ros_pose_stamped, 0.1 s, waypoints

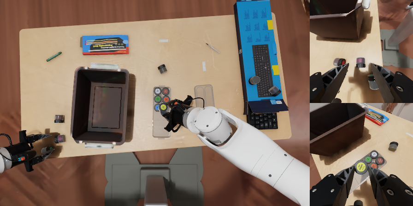R 488 -34 105, 27 51 -82, 80 -59 -11, 32. L 354 426 79, 22 -47 -86, -98 -12 -18, 53. Camera 444 18 875, 9 -1 -100, 0 -100 1
right_pose: {position: {x: 0.4882, y: -0.0338, z: 0.1052}, orientation: {x: -0.859, y: -0.412, z: -0.242, w: 0.182}}
right_gripper: {position: 0.0321}
left_pose: {position: {x: 0.3545, y: 0.4260, z: 0.0788}, orientation: {x: 0.706, y: -0.656, z: 0.248, w: 0.102}}
left_gripper: {position: 0.0531}

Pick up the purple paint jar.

right_pose: {position: {x: 0.4841, y: -0.0478, z: 0.0812}, orientation: {x: -0.885, y: -0.362, z: -0.269, w: 0.120}}
right_gripper: {position: 0.0000}
left_pose: {position: {x: 0.3600, y: 0.4248, z: 0.0768}, orientation: {x: 0.723, y: -0.642, z: 0.232, w: 0.109}}
left_gripper: {position: 0.0539}
